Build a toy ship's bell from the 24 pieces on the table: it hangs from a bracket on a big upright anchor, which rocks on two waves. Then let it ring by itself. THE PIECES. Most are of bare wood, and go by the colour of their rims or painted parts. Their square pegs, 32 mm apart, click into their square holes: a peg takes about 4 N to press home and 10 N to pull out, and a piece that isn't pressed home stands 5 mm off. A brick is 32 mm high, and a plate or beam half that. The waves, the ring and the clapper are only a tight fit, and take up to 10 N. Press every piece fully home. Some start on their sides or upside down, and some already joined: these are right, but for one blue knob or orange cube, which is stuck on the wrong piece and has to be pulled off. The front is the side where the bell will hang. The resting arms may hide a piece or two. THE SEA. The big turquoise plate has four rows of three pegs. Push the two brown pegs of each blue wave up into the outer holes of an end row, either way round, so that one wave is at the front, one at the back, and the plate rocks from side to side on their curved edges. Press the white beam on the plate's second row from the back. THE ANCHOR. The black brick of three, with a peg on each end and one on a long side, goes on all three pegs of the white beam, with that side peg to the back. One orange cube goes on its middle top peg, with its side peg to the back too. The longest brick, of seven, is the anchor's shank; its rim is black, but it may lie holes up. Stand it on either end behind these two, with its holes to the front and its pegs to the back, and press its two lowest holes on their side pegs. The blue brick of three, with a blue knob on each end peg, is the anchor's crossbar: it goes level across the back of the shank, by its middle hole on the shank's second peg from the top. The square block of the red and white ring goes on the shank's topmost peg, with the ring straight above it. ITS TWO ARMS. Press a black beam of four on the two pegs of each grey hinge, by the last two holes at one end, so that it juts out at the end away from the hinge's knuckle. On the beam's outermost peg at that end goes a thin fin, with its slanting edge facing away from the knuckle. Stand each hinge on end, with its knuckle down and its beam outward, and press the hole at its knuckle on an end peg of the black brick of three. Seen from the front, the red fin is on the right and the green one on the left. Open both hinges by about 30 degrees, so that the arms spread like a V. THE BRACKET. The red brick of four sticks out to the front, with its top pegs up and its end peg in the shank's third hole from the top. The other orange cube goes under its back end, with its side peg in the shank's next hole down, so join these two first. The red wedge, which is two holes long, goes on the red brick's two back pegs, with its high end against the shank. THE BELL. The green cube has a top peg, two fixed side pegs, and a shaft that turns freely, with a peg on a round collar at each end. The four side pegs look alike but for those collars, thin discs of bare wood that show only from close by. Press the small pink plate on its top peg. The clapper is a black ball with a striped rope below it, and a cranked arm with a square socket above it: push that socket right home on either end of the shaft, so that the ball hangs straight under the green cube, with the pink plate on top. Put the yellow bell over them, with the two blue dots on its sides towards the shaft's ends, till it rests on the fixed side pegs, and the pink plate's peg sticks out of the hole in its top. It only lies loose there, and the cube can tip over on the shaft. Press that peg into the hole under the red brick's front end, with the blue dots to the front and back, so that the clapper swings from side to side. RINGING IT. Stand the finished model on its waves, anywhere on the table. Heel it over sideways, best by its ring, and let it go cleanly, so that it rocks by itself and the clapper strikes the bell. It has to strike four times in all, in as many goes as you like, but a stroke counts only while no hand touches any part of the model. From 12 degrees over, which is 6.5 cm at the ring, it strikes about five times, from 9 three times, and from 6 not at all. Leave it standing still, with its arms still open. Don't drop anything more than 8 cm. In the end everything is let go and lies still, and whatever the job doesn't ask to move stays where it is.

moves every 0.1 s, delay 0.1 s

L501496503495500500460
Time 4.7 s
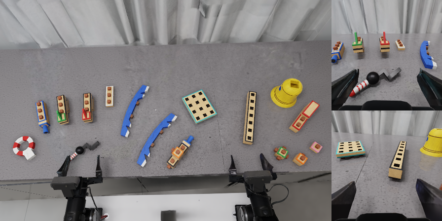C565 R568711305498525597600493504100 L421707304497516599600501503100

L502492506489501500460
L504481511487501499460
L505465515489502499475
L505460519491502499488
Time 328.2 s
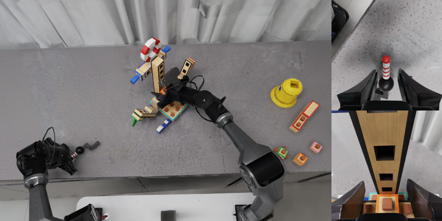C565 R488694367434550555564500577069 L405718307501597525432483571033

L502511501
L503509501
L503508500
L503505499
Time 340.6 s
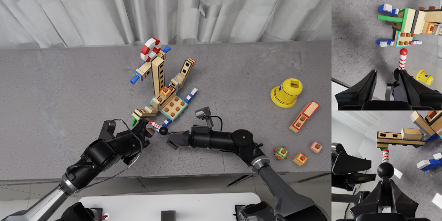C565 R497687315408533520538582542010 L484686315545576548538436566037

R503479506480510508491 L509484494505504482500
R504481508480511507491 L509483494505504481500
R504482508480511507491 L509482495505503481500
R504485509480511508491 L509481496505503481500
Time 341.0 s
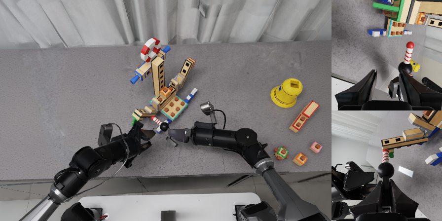C565 R498680316407530522534592520010 L485681312559564549529426561037

R504487511480512508491 L509481496506502481500
R505489512480513508491 L509481496505502481500
R505490513480513508491 L509481497505502480500
R505492515481514507491 L508481498504501481500
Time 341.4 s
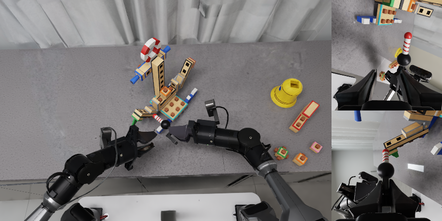C565 R498675316407527524527596495010 L487676309572549549518419555037

R505494515481514507491 L507481498504501481500
R505497516481514507491 L507483499503500482500
R505499515481514508491 L508485500502500483500
R504500513487511505491 L506490502500499488500
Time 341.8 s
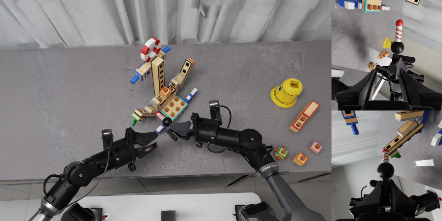C565 R499673318408526528518594472010 L490670307581532549505413549037

R504503512491509504491 L507495504498499492500
R503505511492508503491 L508499505497499494500
R503507511492508503491 L510502505497500495500
R504508511491509503491 L512505505496501496500
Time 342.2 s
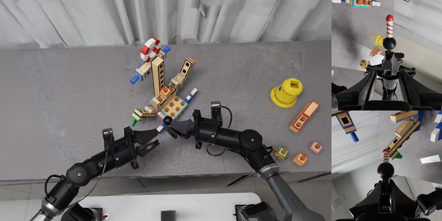C565 R499672319408525531512592462010 L491667309582524551498411545037

R504508511491509503491 L513506504495501496500
R503507510493508502491 L511506503495501496500
R503505509496506501491 L509506501495501497500
R503505508498505500491 L507506499495501498500
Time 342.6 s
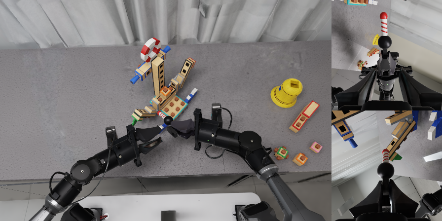C565 R500673320409525533508589454010 L492667310583522552496410544037

R503504508499504499491 L506507498494501498500
R503505508499504499491 L506507498494502498500
R503504508499504499491 L506507498494502498500
R502504507499504499491 L505506497495502499500
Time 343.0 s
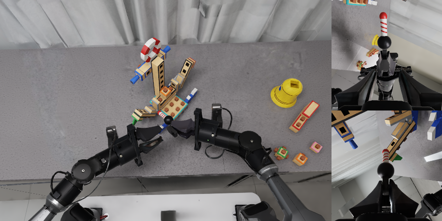C565 R500673321409525534507588454010 L493667311583522552495411545037

R501504504 L504504497497502499500
R500503502 L503502497
L502501497
L501500498
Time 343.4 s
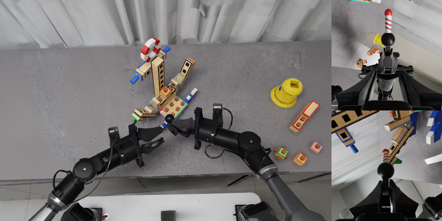C565 R500674322411526537506588453010 L494668311583522551494413548037

hold
hold
hold
L505501502
L510502505
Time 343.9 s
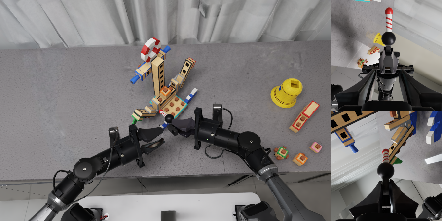C565 R500674322410526536506588453010 L494669310584522550495413548037

L509501506
L508499508
L507496509
L507494508
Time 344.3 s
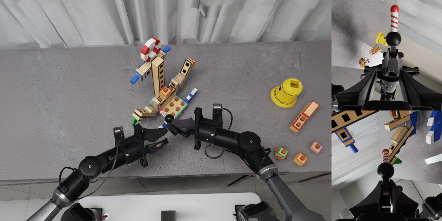C565 R500674322410526536506588453010 L497671311584524549496413550037

L506493507
L506493506
L506493506
L506494505
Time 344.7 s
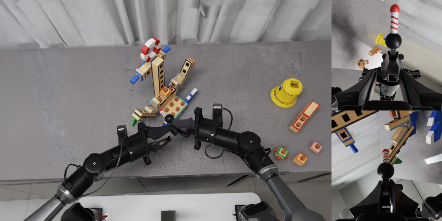C565 R500674322411526536506588453010 L500672313584524549496413550037

L505493504
L504492503
L502492501
L501492500
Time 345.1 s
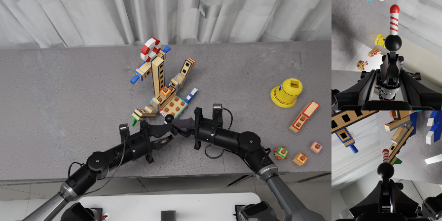C565 R500674322411526537506588453010 L501672315583524550495413550037

L500491500
L500492500
L500492500502500499463
L500493500501500499463
